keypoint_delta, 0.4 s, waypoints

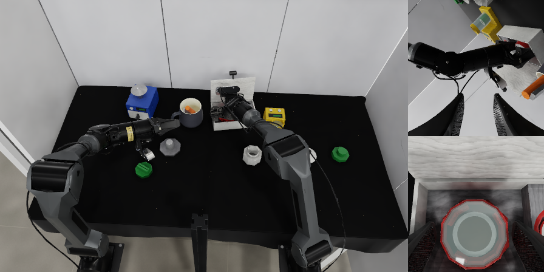R 91 922 765, -6 82 57, 99 0 11, 78. L -95 772 595, 91 19 36, -38 71 60, 30. Camera 961, 0 81 58, 100 0 0

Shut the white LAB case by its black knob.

R504459471504500501495500500 L500500500498503503502497497
